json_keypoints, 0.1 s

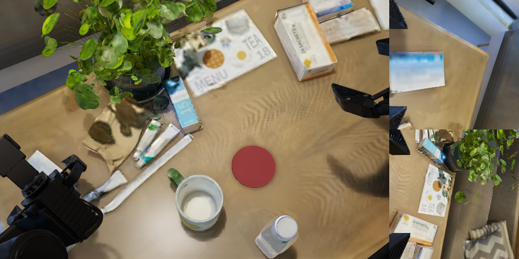R 369 -336 247, 78 20 -59, 26 -97 2, 108. L 489 208 69, 52 18 -83, 34 -94 1, 108. Camera 161 68 882, 33 -18 -92, -48 -88 0
{"right": {"points": [275.9, -360.0, 318.0, 352.7, -274.2, 245.7, 386.2, -397.7, 248.0]}, "left": {"points": [426.3, 187.0, 169.1, 510.7, 148.0, 69.8, 467.3, 268.4, 68.2]}}

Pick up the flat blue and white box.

{"left": {"points": [437.3, 178.1, 163.8, 518.7, 142.7, 60.8, 468.9, 260.6, 60.5]}}
